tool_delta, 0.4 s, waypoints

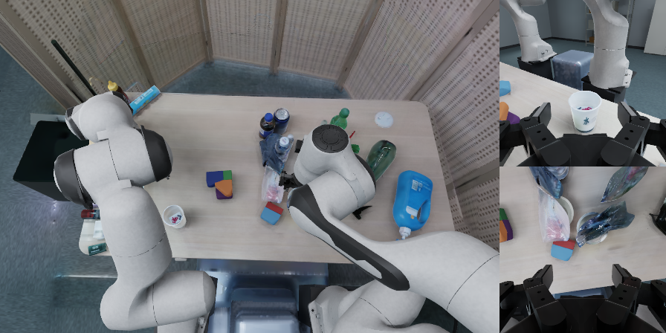R 159 847 266, -1 100 0, 98 0 -18, 71. L -301 957 320, 50 28 -82, -85 0 -52, 80. Camera 1104, 1 93 37, 100 -1 0

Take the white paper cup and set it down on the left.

R500499500500501498499 L502500499501500499499
